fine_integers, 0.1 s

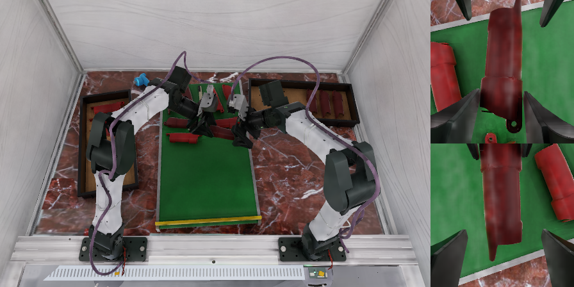R 349 -80 127, 21 73 -65, 96 -27 2, 73. L 368 3 125, -20 -85 -48, -98 22 1, 40. Camera -182 6 952, 51 -1 -86, 0 -100 1
34862,-8010,12700,-19641,-15106,-9211,7322,36809,272,12546,13612,-16995,8000,4037

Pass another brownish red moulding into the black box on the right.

33947,-7549,12484,-19480,-15108,-8826,7362,36225,40,12939,13443,-16958,7896,1638
